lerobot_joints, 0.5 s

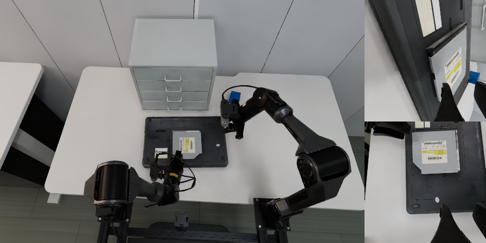R joints 16 95 -69 26 64 -84, 289 -115 209, -3 43 -90, 100 2 -2, 34. L joints -91 104 -29 -93 -48 -61, 185 64 99, 77 -13 -62, 61 -13 78, 29. Camera -100 39 980, 46 2 -89, 4 -100 0
{"right_j1.pos": 15.9, "right_j2.pos": 95.0, "right_j3.pos": -69.4, "right_j4.pos": 26.5, "right_j5.pos": 64.3, "right_j6.pos": -84.0, "right_grip.pos": 34, "left_j1.pos": -91.0, "left_j2.pos": 103.7, "left_j3.pos": -28.8, "left_j4.pos": -93.4, "left_j5.pos": -48.0, "left_j6.pos": -60.9, "left_grip.pos": 29}

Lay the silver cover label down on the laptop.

{"right_j1.pos": 15.9, "right_j2.pos": 95.0, "right_j3.pos": -69.4, "right_j4.pos": 26.5, "right_j5.pos": 64.3, "right_j6.pos": -84.0, "right_grip.pos": 33, "left_j1.pos": -95.3, "left_j2.pos": 116.8, "left_j3.pos": -27.5, "left_j4.pos": -88.4, "left_j5.pos": -55.8, "left_j6.pos": -81.0, "left_grip.pos": 16}
